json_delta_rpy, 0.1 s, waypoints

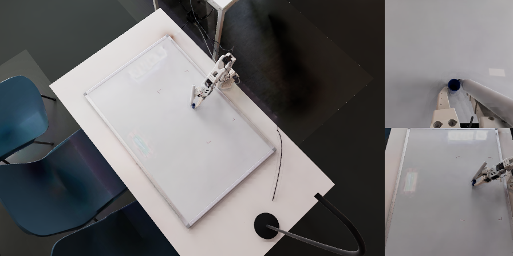R 205 23 38, 69 1 -72, 7 -100 6, 15. Camera 514 383 1315, -17 -21 -96, -77 63 0

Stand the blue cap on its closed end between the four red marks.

{"arm": {"position": {"x": -1.3, "y": -1.2, "z": -2.6}, "rotation": {"roll": 0.0, "pitch": 0.2, "yaw": 0.1}, "grip": 0.26}}
